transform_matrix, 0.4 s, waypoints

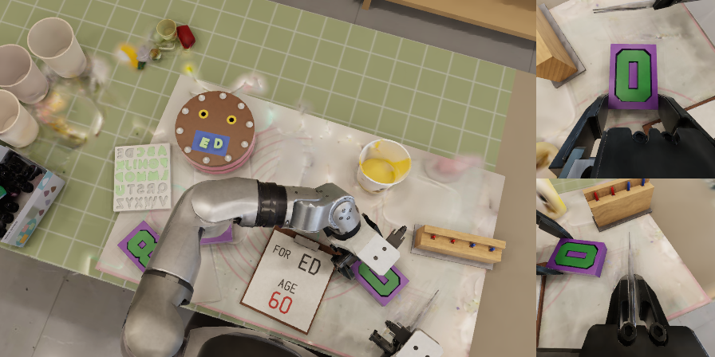R 128 -213 34, 70 -25 -67, -34 -94 -1, 8. L 218 -117 14, -28 -50 -82, -87 49 0, 60. Camera 78 9 924, 24 8 -97, 31 -95 0
right matrix: 0.629 -0.340 0.699 0.128 -0.232 -0.941 -0.248 -0.213 0.742 -0.006 -0.671 0.034; gripper: 0.008
left matrix: -0.398 -0.874 -0.280 0.218 -0.715 0.486 -0.503 -0.117 0.575 0.000 -0.818 0.014; gripper: 0.060

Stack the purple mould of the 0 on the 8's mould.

right matrix: 0.630 -0.333 0.702 0.127 -0.222 -0.943 -0.248 -0.213 0.745 0.001 -0.668 0.033; gripper: 0.000
left matrix: -0.398 -0.874 -0.280 0.219 -0.715 0.486 -0.503 -0.115 0.575 0.000 -0.818 0.034; gripper: 0.019
